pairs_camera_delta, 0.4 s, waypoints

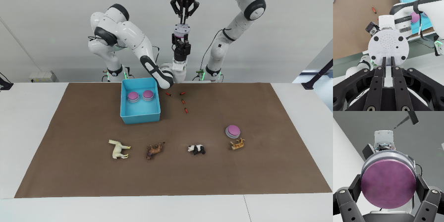R 76 -405 798, -4 -55 -83, 53 70 -49, 79. L 82 -442 775, -2 60 80, -96 -22 15, 12. Camera 891, 2 -58 -81

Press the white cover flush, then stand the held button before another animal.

R: position x=-1 y=+0 z=+0 rotation rx=-0.5 ry=-0.4 rz=+0.2 grip=-40 | L: position x=+1 y=+5 z=+10 rotation rx=+0.3 ry=-0.3 rz=+0.1 grip=-1
